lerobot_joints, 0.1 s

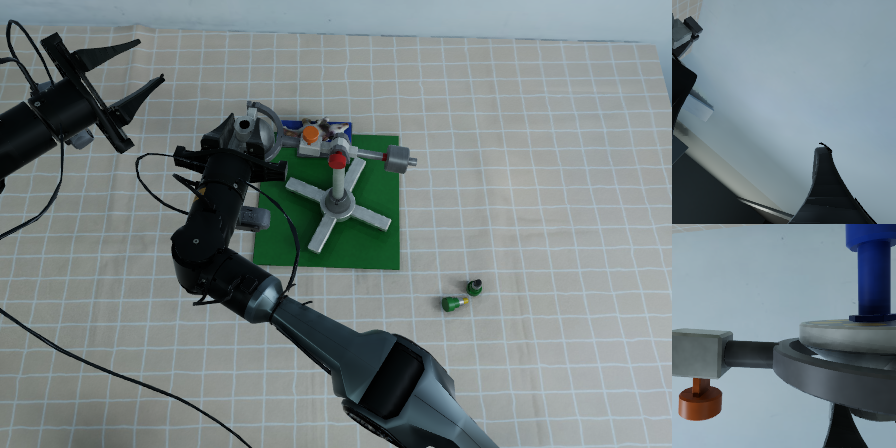R joints 60 136 -130 -76 66 -92, 467 90 245, 96 -11 -25, 12 99 3, 30. L joints 9 95 -84 -90 55 -40, 472 195 365, 70 -71 -8, 54 45 70, 42. Camera 32 -47 927, 40 1 -92, 3 -100 0
{"right_j1.pos": 59.6, "right_j2.pos": 136.3, "right_j3.pos": -130.5, "right_j4.pos": -75.9, "right_j5.pos": 66.2, "right_j6.pos": -91.8, "right_grip.pos": 30, "left_j1.pos": 9.3, "left_j2.pos": 95.4, "left_j3.pos": -83.8, "left_j4.pos": -90.1, "left_j5.pos": 54.5, "left_j6.pos": -39.6, "left_grip.pos": 42}

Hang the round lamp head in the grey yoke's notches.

{"right_j1.pos": 59.5, "right_j2.pos": 136.3, "right_j3.pos": -130.5, "right_j4.pos": -75.8, "right_j5.pos": 66.1, "right_j6.pos": -91.8, "right_grip.pos": 0, "left_j1.pos": 9.3, "left_j2.pos": 95.4, "left_j3.pos": -83.8, "left_j4.pos": -90.1, "left_j5.pos": 54.5, "left_j6.pos": -39.6, "left_grip.pos": 43}
